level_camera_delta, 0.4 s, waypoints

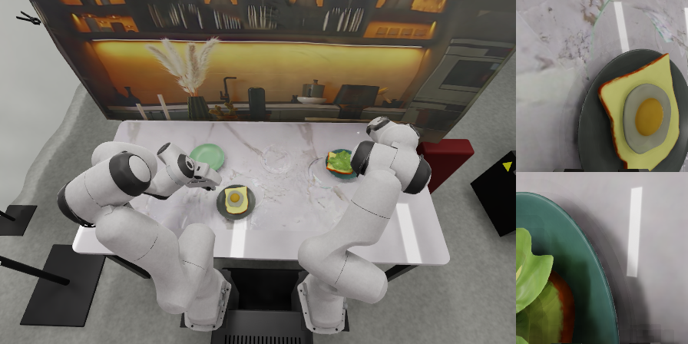R 481 1155 763, -52 85 -1, 85 52 0, 23. L -236 1086 598, 50 85 -15, 82 -53 -24, 17. Camera 1183, -2 85 53, 100 2 0

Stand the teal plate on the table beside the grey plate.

R497501503502504500501 L500500500500500500501
